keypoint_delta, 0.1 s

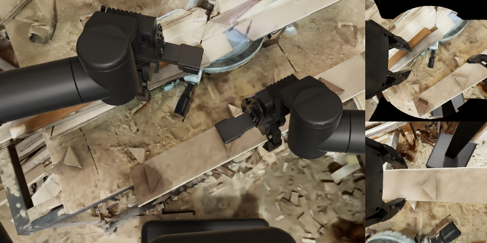R 148 806 219, 1 100 0, -44 0 90, 96. L -121 691 305, -3 100 3, -21 2 -98, 66. Camera 846, -6 96 29, 100 6 0

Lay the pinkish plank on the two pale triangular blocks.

R463497493489500516506500481 L471489504510500494493499506
